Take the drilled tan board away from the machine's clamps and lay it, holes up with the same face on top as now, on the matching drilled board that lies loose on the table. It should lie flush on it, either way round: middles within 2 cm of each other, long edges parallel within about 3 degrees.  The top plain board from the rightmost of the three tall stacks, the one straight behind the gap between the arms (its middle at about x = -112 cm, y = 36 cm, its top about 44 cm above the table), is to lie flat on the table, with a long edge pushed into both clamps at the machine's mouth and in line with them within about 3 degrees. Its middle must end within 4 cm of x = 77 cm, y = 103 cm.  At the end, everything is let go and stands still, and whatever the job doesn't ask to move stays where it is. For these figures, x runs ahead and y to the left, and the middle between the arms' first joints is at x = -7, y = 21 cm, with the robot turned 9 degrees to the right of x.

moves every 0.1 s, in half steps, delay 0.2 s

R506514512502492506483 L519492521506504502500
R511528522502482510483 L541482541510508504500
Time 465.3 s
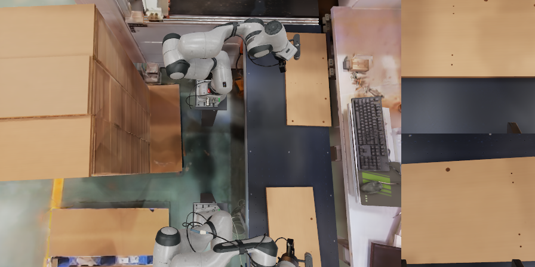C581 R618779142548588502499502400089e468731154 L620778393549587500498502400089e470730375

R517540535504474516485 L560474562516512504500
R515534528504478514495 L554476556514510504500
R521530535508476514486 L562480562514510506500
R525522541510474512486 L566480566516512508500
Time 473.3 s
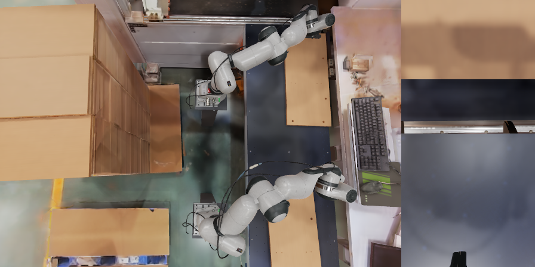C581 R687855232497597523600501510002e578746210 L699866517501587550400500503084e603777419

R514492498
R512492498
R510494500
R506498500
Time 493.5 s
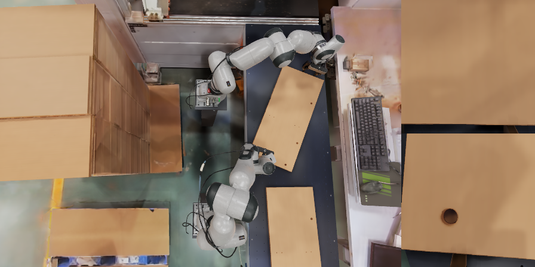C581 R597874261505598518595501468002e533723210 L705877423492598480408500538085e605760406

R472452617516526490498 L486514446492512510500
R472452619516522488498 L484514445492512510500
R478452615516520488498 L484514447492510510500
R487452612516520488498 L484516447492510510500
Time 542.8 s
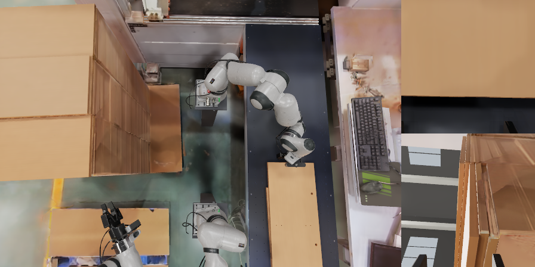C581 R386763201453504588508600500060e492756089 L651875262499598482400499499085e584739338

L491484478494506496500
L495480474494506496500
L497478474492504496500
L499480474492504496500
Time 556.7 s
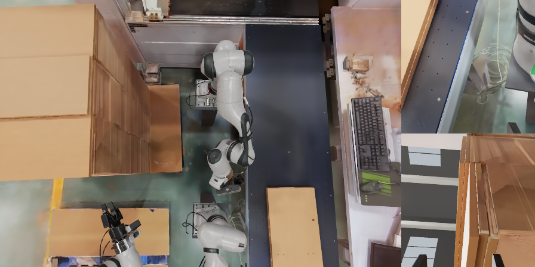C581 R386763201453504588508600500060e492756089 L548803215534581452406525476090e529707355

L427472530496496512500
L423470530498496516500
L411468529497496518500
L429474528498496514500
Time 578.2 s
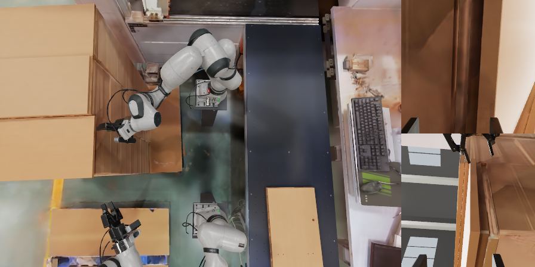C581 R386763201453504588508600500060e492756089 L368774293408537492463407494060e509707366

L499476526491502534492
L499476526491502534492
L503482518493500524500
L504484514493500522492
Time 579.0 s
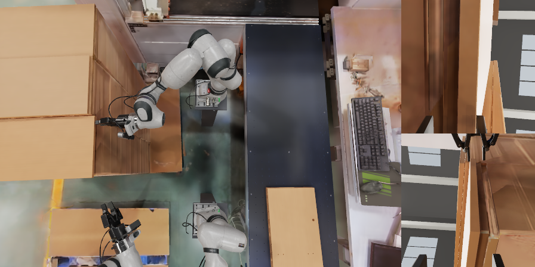C581 R386763201453504588508600500060e492756089 L364771301401512495488401497041e510707365

L504488504493496518500
L506490498494496512500
L508488494494496508500
L508488494494496508500
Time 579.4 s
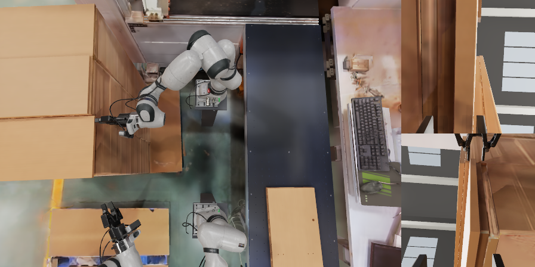C581 R386763201453504588508600500060e492756089 L363771303400504497496400497041e509707364

L508488494496496508500
L508488494496496508500
L508492496496496506500
L508494498
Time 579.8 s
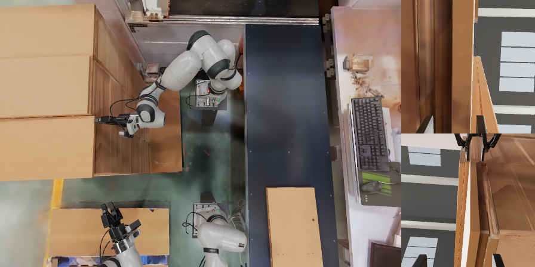C581 R386763201453504588508600500060e492756089 L363770303400502496498400498041e509707364

L506496502
L504496502
L504496504
L504496504
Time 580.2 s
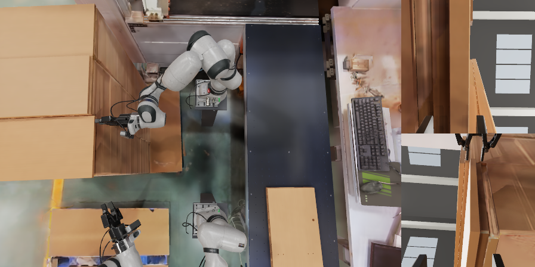C581 R386763201453504588508600500060e492756089 L364770302400500495500400500041e509707364

L504496502
L502498502
hold
hold
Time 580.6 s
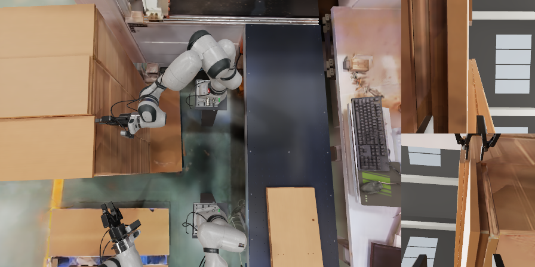C581 R386763201453504588508600500060e492756089 L364769302400500495500400500041e510707364

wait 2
L488500500
L478500497
L478500497
L470500497
L464502497
L458504495
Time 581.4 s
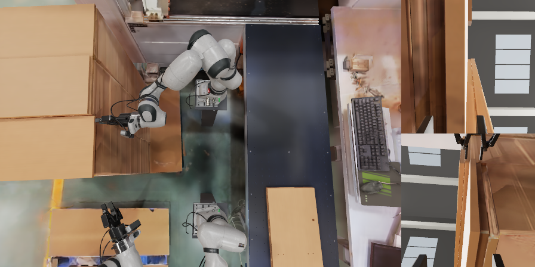C581 R386763201453504588508600500060e492756089 L364769303400499495500400500041e510707365

L456508495502498496500
L456510493
L456512491
L458512491
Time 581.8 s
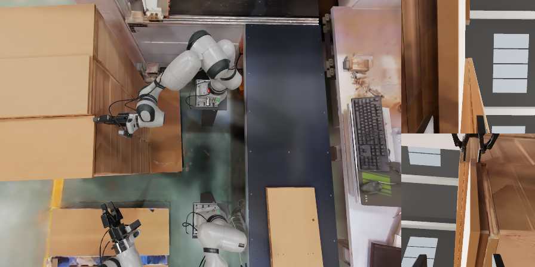C581 R386763201453504588508600500060e492756089 L362768303400499495501400500041e509707364

L464512491
L470512491
L474512491500498496460
L478512491498498496460
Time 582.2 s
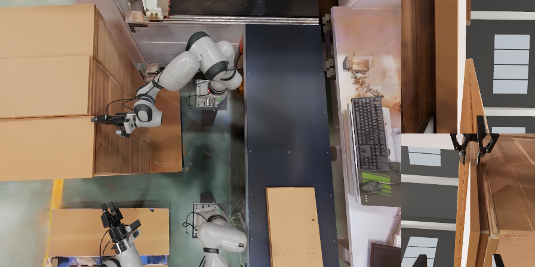C581 R386763201453504588508600500060e492756089 L359768303400499495501400499041e507708363

L480510493498500496463
L486508496500500498473
L486500496500500500482
L486500496500500500481
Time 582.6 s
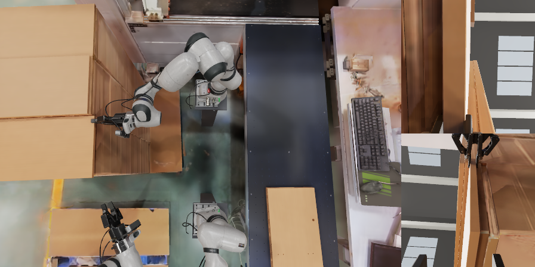C581 R386763201453504588508600500060e492756089 L358769302400501494499400499020e506708362

L486500496500500500481
L486500496
L486500496
L486500496
L486500496
L486500496
L486500496
L486500496
L486500496
L486500496
L486500496
L486500496
L486500496
L498498496
L512496494
L522494491500498500490
L532494489
L542494489
L554494490
L564494490
L574494492
L580494494
L582494498
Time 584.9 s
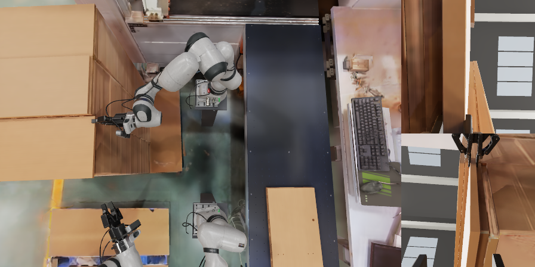C581 R386763201453504588508600500060e492756089 L359769302400501493499400499020e507708362

L582494502
L580494506
L570494508
L566492510
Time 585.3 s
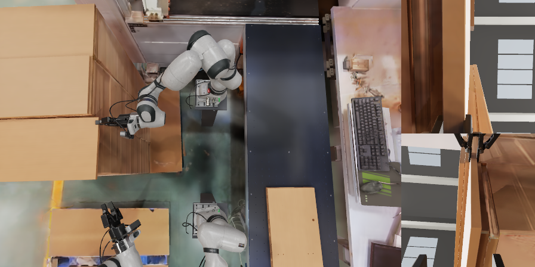C581 R386763201453504588508600500060e492756089 L364769300400501492499400500020e509707364

L562492512
L556494512
L550492514
L540494515
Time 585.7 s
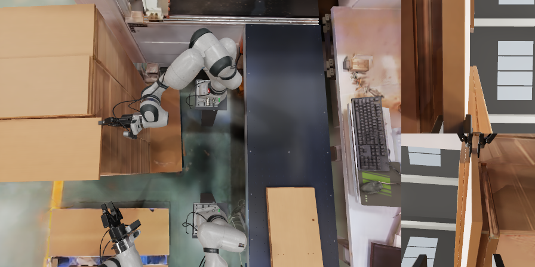C581 R386763201453504588508600500060e492756089 L368769300400501491499400500020e511706366

L531496519
L525496521502506500490
L521498523502506500490
L521498523502506500490
L521498523502506500490
L521498523502506500490
L521498523502506500490
L521498523502506500490
L521498523502506500490
L521498523502506500490
L521498523502506500490
L516498516502506500514
L512498512502506500500
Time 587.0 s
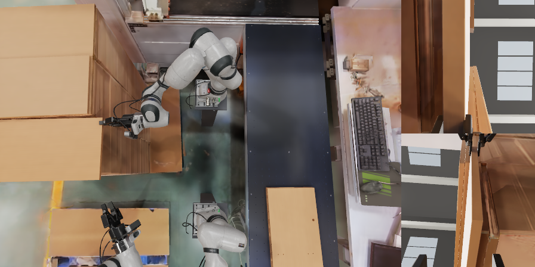C581 R386763201453504588508600500060e492756089 L369769300400501491499400500020e512706367

L502500508502504500518
L490498504502500500511
L480498501502498500505
L472498497502494500500
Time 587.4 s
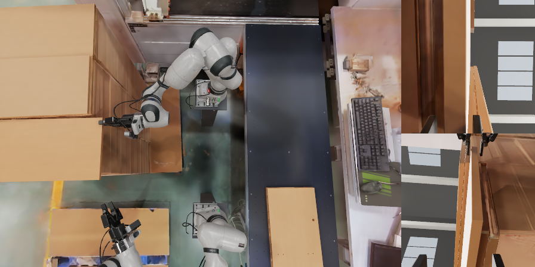C581 R386763201453504588508600500060e492756089 L369769300400501491499400500036e512706367

L468500493502492500500
L468502489500492500500
L470504487500492500500
L472504485498490500500
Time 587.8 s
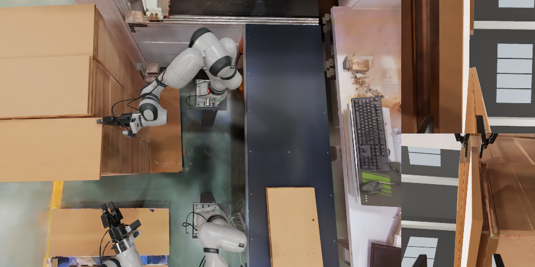C581 R386763201453504588508600500060e492756089 L366769301401501489499400499040e511706366

L472504485498490500500
L472504487498492498500
L478504489500494498500
L484502490
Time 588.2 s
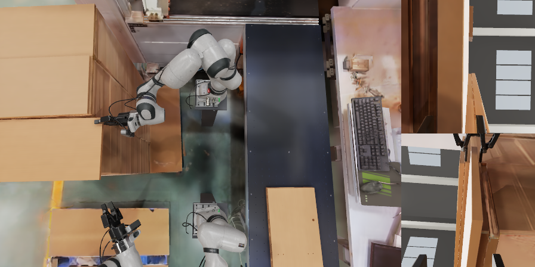C581 R386763201453504588508600500060e492756089 L363769300401500486500400499040e509707365

L490502488500496500461
L492502490498496500461
L494502490498496500464
L494502492498498500474
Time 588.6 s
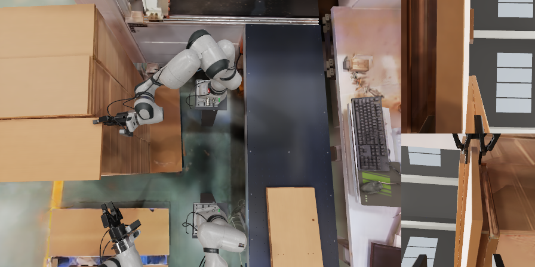C581 R386763201453504588508600500060e492756089 L361769300401501485500400499032e508707365

L494500492500498500481
L494500492500498500481
L494500492500498500481
L494500492
L494500492
L494500492
L494500492
L494500492
L494500492
L494500492
L494500492
L494500492
L494500492
L494500492
L494500492
L504500490
L514500488
L532498487500498498490
L550498486
L572496486
L596494487
L620490488
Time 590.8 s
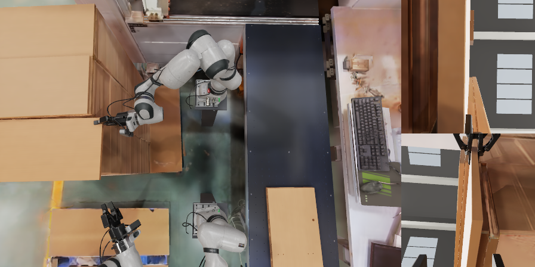C581 R386763201453504588508600500060e492756089 L362769300401501484499400499020e509707365

L638488494500500496490
L620486502
L622484510
L622480514
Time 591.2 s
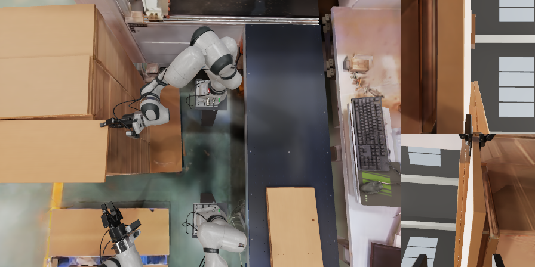C581 R386763201453504588508600500060e492756089 L372769296402502482498400500020e513705369

L618478516
L626474516
L630472516
L624470518
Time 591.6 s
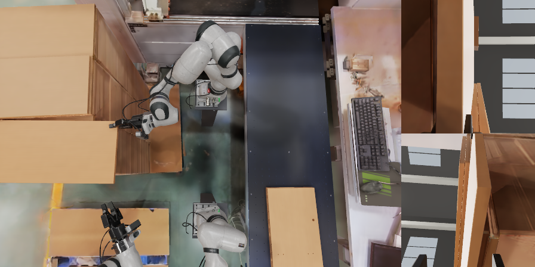C581 R386763201453504588508600500060e492756089 L384769296402504482496400500020e519703375

L625466520502504502490
L627464522
L619462522e559506602
L621458522502504502490e559510606
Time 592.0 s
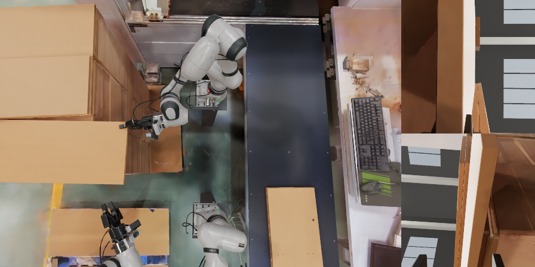C581 R386763201453504588508600500060e492756089 L397769295402505482495400500020e526702382

L621454522
L611452523
L613450525
L615446524
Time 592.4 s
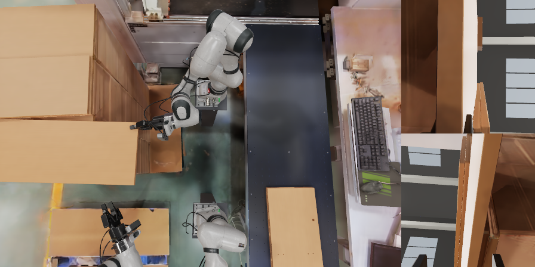C581 R386763201453504588508600500060e492756089 L411769294402506482494400500021e531703390

L607444523502504504490
L609440523500504506490
L611438525502504506490
L603436525502504506490
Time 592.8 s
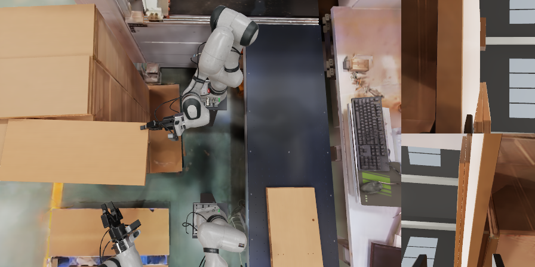C581 R386763201453504588508600500060e492756089 L425769294402508482492400500021e536704397

L605434525502504508490
L607432525502504508490
L597432525502504508490
L599432525502504508490e515536589
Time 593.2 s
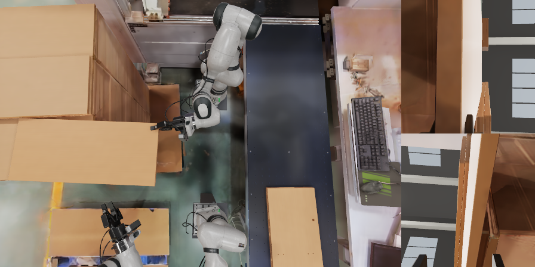C581 R386763201453504588508600500060e492756089 L438768294402509482491400500022e540706404

L601430527502504508490e509536586
L595432527502504508490
L599432527502504508490
L601432527502504508490
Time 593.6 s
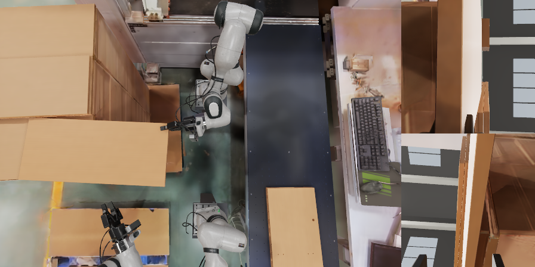C581 R386763201453504588508600500060e492756089 L451767293402510482490401500022e541708410

L591434527502506508490
L500500500500500500490
L500500500
L482500503
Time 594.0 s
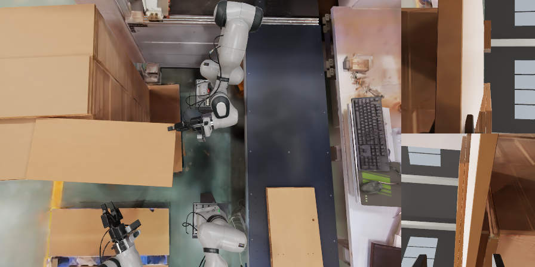C581 R386763201453504588508600500060e492756089 L460768293402511481489401500022e542709412

L482488505
L484488506
R502502502 L498466514502506502490
R504502506500502498500 L511444522502508506490
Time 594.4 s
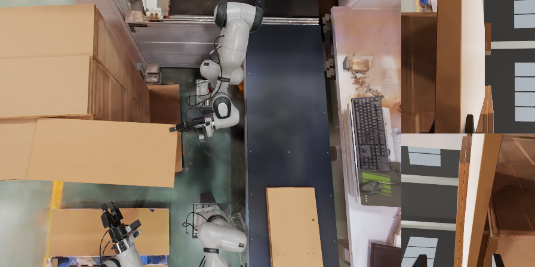C581 R386763201453504588508600500060e492756089 L461769292403510480489401500023e542709412

R504502506 L525422531504510508490
R504502506 L539400539504512510490
R502502504 L565398538504512510490
R502502504 L585404535502512510490
R502502504 L587416533502510510490
R500504504 L593424529502508508490
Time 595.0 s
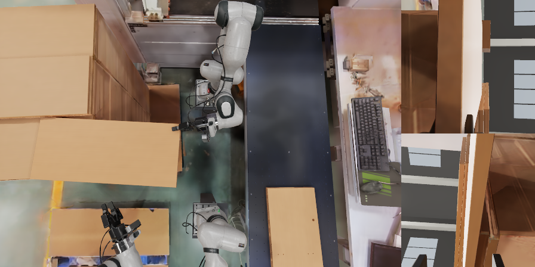C581 R387763201453504588508600500060e492756089 L466766293402510482490401500022e542710414

L593428527502508506490
L587430527502508506490
L591430525502508504490e489508520
L595432523502508504490e490504510
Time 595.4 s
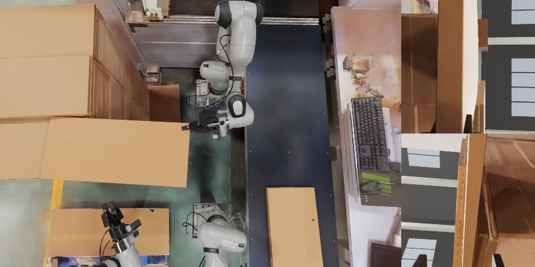C581 R387763202453504588509600500060e492756089 L479763293402509482491400500021e543711416

L589434521504508504490
L596438517504508504490
L598440515504508502490
L576442516502510504490
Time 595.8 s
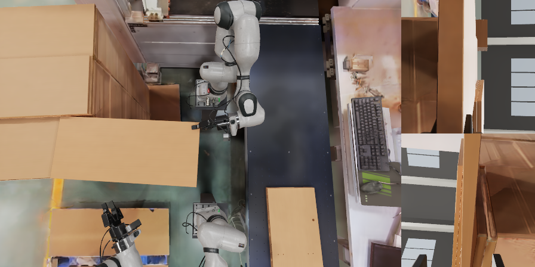C581 R387764202453505588509600500060e492756090 L492761294402509482491400500020e542711416

L574442516502508504490
L574444516502510504490
L569444520502510504490
L567444522502510502490
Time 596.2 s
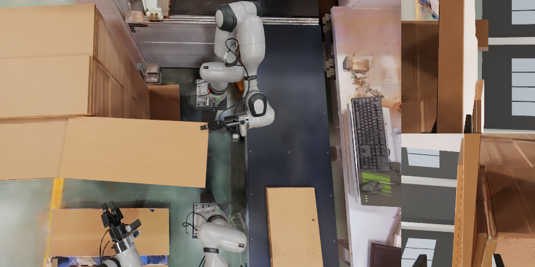C581 R387764201453504588509600500060e492756090 L502759293402510482490400500020e542710413

L553446524502510504490
L539446525502510504490
L525450527504510504490
L517450529504510504490
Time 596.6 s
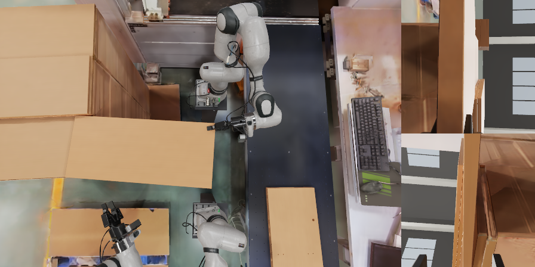C581 R387764202453504588509600500060e492756090 L510758293402510483490401500020e543709410

L513452528504510504490
L513452530502510504490
L513452530502510504490
L511452530502510504490
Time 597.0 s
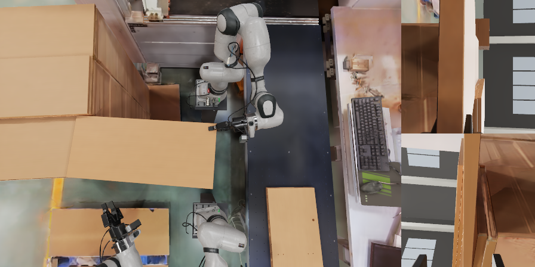C581 R387764202453504588509600500060e492756090 L511758292402510483489401500020e543708409

L509454530504510504490
L503462528504508506490
L497468526504508506490
L493472522502506506490
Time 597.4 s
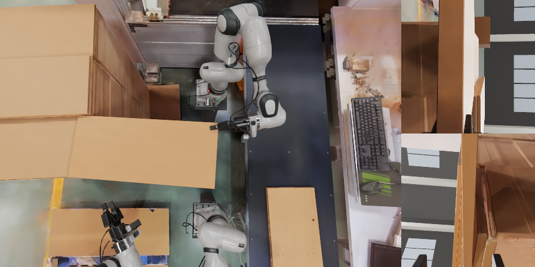C581 R387764202453504588509600500060e492756090 L513756293402511484489401500020e543708409

L494476514502502506490
L494480508502500506490
L496484506
L496490502
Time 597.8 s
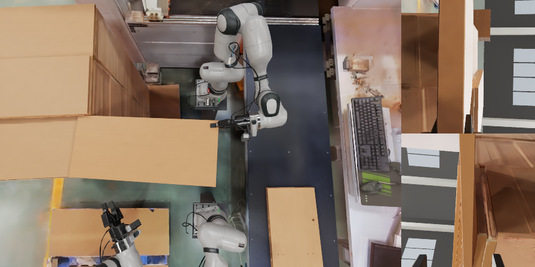C581 R387764202453504588509600500060e492756090 L513754296401511488489401499020e543708409

R494502512 L498494500
R487504524 L498496498
R487504522 L498498496
R483506526 L498498496
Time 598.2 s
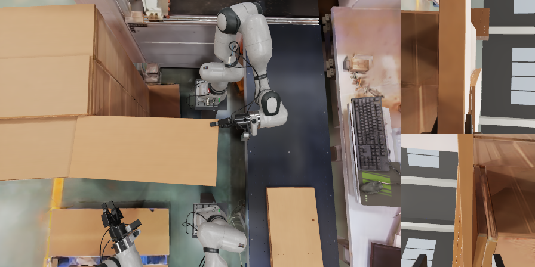C581 R387763202454504588509600500060e491756090 L513752297401510488490401499020e543709411

R481508523 L498498494
R479508521 L498498494
R482506515 L498498494
R482506511 L498500496
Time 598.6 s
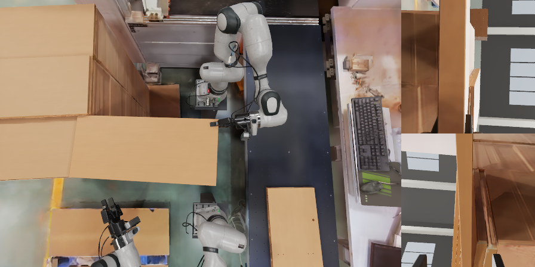C581 R386764206455505589509600499060e489756091 L513752297401509488491400498020e543709411

R482506511 L498500496
R480506511 L498502498
R480506515 L498504498
R482506513 L498504498
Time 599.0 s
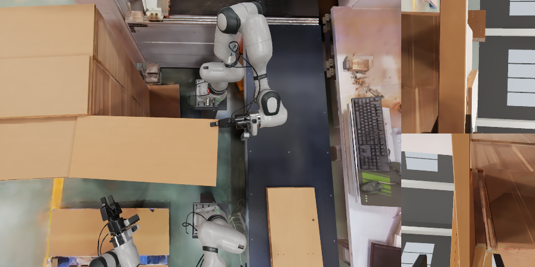C581 R385765208455505589509600499060e487756093 L513752296401508487492400499020e543709411

R484506510 L498504498
R486504504 L498504498
R488502500504496502500 L498504498
R488502498504494502500 L498504498
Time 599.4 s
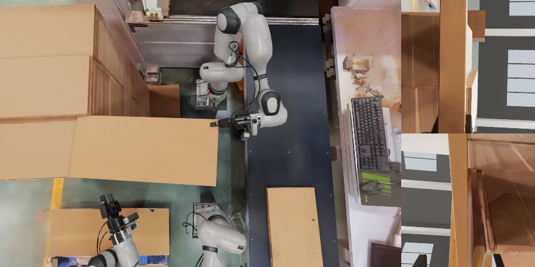C581 R384765211455506589510600498060e485756094 L513752296401508487492400499020e543709411

R488502498504496502500 L498504498
R492500498 L498504498
L498504498
L498504498
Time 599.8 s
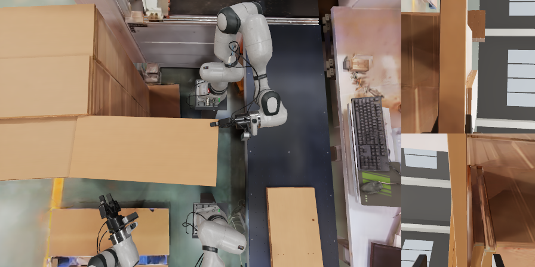C581 R382766210454505589510600499060e485757093 L513752296401508487492400499020e543709411

L498504498
R502498502 L498504498
R504498502 L498502498
R504498502
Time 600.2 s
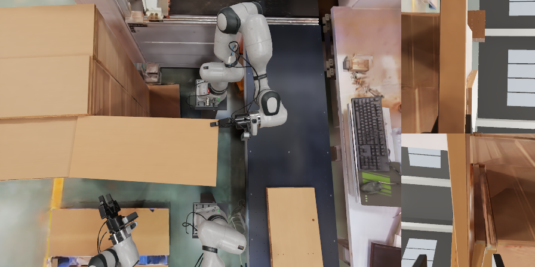C581 R382766210453504588509600501060e484759093 L513752296401508487492400499020e543709411

R502498502
R502498500
hold
hold
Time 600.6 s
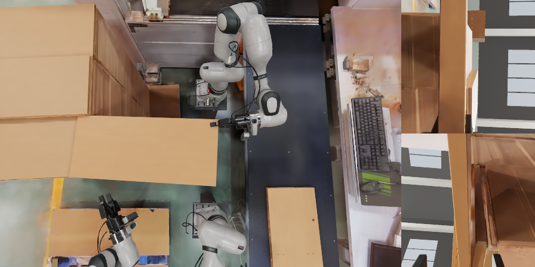C581 R382765210454503589508600501060e484760093 L513752296401508487492400499020e543709411

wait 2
R487504526
R474504553498502498500
R472504557
R462502571
R452506575498504498500
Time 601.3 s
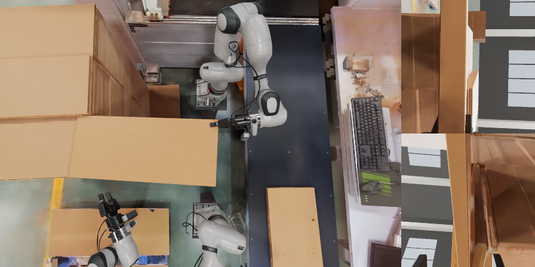C581 R381765214453504588509600500060e482760094 L513752296401509487491400499020e543709411

R456506553
R454506553
R455506549
R461506535498500498500
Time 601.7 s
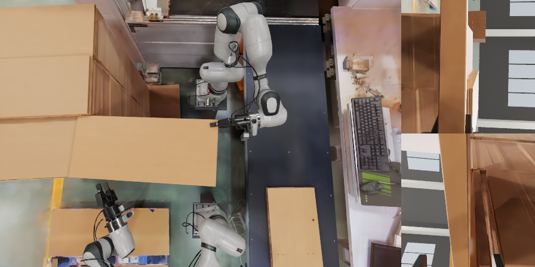C581 R377766225455504589509600500060e475760101 L513752296401509487491400499020e543709411

R465506533498502498494
R467506531498500498494
R467504527498500498494
R473504521
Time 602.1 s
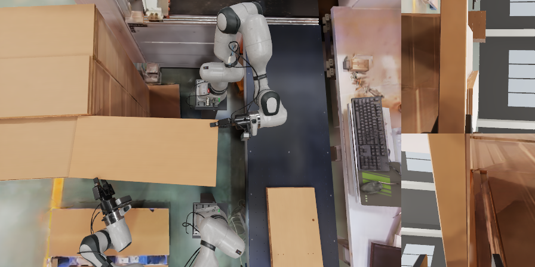C581 R373766232456505590510600500056e470760106 L513752296401509487491400499020e543709411

R475504517
R476504513
R476504513
R478504513
